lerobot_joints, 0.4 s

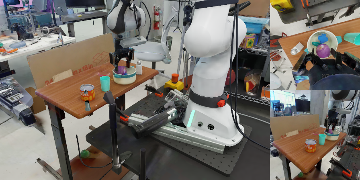R joints -7 12 -1 -138 0 152 1, 496 -74 63, 2 0 -100, 17 99 0, 72. Camera -257 693 509, 58 -67 -47, -75 -66 0
{"j1.pos": -7.4, "j2.pos": 12.5, "j3.pos": -1.2, "j4.pos": -138.1, "j5.pos": -0.1, "j6.pos": 152.1, "j7.pos": 1.0, "grip.pos": 82}

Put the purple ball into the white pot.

{"j1.pos": -7.2, "j2.pos": 5.6, "j3.pos": -1.3, "j4.pos": -136.0, "j5.pos": -0.4, "j6.pos": 141.8, "j7.pos": 1.3, "grip.pos": 82}
